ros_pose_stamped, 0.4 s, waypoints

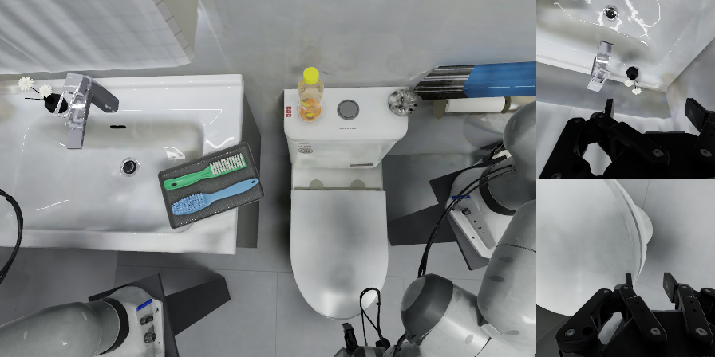R -288 -56 67, 38 -6 -92, -91 14 -38, 43. L 352 531 821, 50 1 -86, 0 100 1, 87. Camera 10 -13 1290, 24 3 -97, -31 -94 -11
right_pose: {position: {x: -0.2884, y: -0.0565, z: 0.0675}, orientation: {x: -0.638, y: 0.745, z: -0.149, w: 0.128}}
right_gripper: {position: 0.0435}
left_pose: {position: {x: 0.3517, y: 0.5315, z: 0.8209}, orientation: {x: 0.001, y: 0.965, z: 0.006, w: 0.260}}
left_gripper: {position: 0.0874}

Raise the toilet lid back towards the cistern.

right_pose: {position: {x: -0.3051, y: -0.0620, z: 0.0485}, orientation: {x: -0.636, y: 0.747, z: -0.149, w: 0.126}}
right_gripper: {position: 0.0443}
left_gripper: {position: 0.0875}
